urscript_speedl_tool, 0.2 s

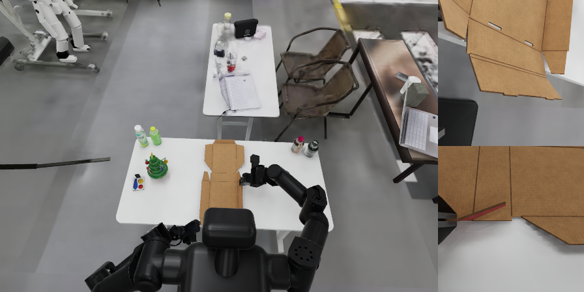R 149 1331 610, -38 91 19, 92 39 -2, 3. L -62 1365 326, 73 67 12, 15 1 -99, 107. Camera 1376, 1 84 55, 100 -1 0

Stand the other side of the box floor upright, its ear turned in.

speedl(in_tool([0.000, 0.000, 0.000, 0.00, 0.00, 0.00]), a=5) # right
rq_move(255) # right
speedl(in_tool([0.042, -0.030, -0.001, 0.05, 0.03, 0.03]), a=5) # left
rq_move(0) # left
